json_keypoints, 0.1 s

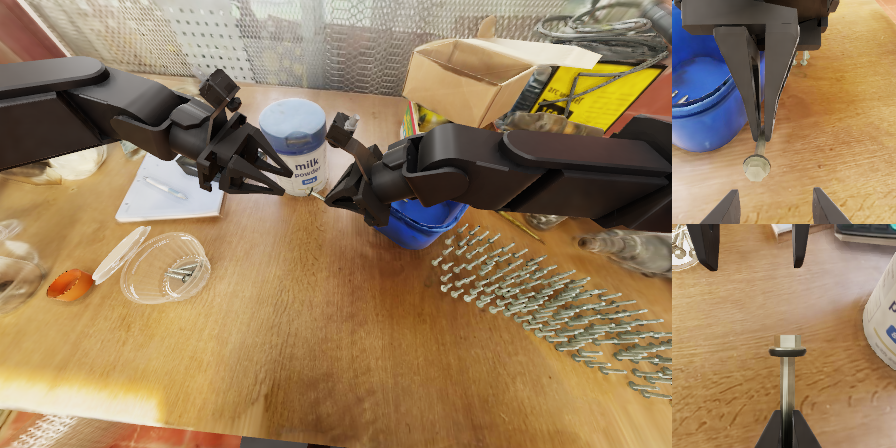R 429 42 138, 14 75 -64, 98 -20 -2, 5. L 430 118 177, -14 -88 -46, -99 16 0, 33. Base. Camera 218 26 410, 52 2 -85, 6 -100 1
{"right": {"points": [411.7, -48.9, 215.4, 416.5, 44.0, 138.6, 440.9, 39.1, 138.2]}, "left": {"points": [447.7, 223.2, 231.5, 404.2, 122.1, 176.8, 456.5, 113.5, 176.9]}, "base": [0.0, 0.0, 0.000]}

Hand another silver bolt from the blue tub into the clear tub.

{"right": {"points": [411.4, -48.9, 216.4, 418.5, 43.7, 139.8, 438.1, 39.8, 139.5]}, "left": {"points": [451.4, 209.3, 229.1, 407.1, 107.9, 175.3, 460.7, 99.0, 175.4]}}
